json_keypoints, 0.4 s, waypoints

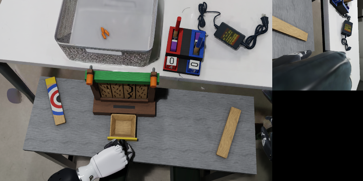R 398 -300 41, 74 37 -56, 62 -7 78, 26, tips -29 86 167, -31 136 176, -32 98 117, -51 101 113, -69 103 108. L 326 107 -65, 80 -17 -57, 4 -94 34, 16, tips -12 102 167, -14 139 177, 0 104 118, 20 108 119, 38 109 119. Camera 150 50 875, 36 3 -93, 8 -100 0
{"right": {"points": [309.2, -345.0, 107.9, 383.8, -298.6, 23.0, 412.6, -301.8, 59.1], "thumb": [-29.1, 86.0, 167.0], "index": [-31.2, 135.7, 176.3], "middle": [-32.5, 97.8, 116.8], "ring": [-51.2, 100.5, 112.9], "little": [-68.8, 102.9, 107.6]}, "left": {"points": [230.4, 127.5, 3.5, 327.1, 89.5, -59.2, 325.8, 123.6, -71.5], "thumb": [-12.2, 101.6, 166.9], "index": [-13.9, 139.2, 177.2], "middle": [0.2, 104.3, 117.6], "ring": [19.8, 107.6, 119.2], "little": [37.6, 109.4, 119.4]}}

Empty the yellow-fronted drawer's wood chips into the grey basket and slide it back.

{"right": {"points": [309.2, -344.9, 108.0, 382.1, -298.3, 20.9, 414.4, -302.0, 61.5], "thumb": [-29.1, 86.2, 166.9], "index": [-31.2, 135.3, 176.2]}, "left": {"points": [238.4, 128.0, 2.8, 334.7, 97.3, -62.8, 334.0, 116.1, -69.5], "thumb": [-12.2, 101.0, 167.1], "index": [-13.9, 139.4, 177.2]}}
